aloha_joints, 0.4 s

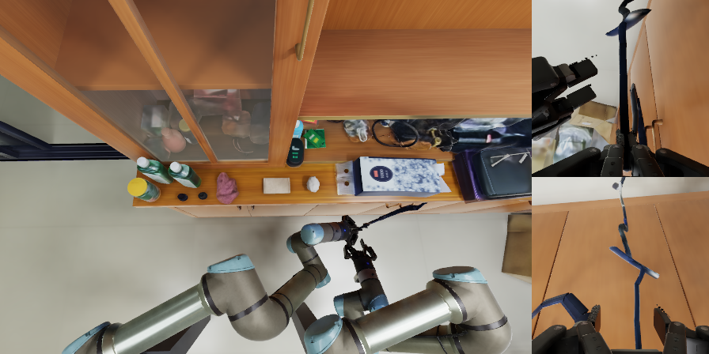R joints 19 0 131 -245 -44 -55, 415 -515 -250, 77 -3 -63, 8 100 5, 61. L joints 27 -4 55 -194 -107 12, 466 -508 -170, 9 -81 -58, 99 11 -1, 6. Camera 405 -87 926, 27 -1 -96, -2 -100 1
[0.463, -0.076, 0.958, -3.388, -1.868, 0.214, 0.07, 0.323, 0.006, 2.278, -4.281, -0.762, -0.955, 0.69]

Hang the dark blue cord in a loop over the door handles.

[0.463, -0.117, 0.990, -3.384, -1.868, 0.214, 0.00, 0.345, 0.038, 2.254, -4.302, -0.802, -0.955, 0.75]
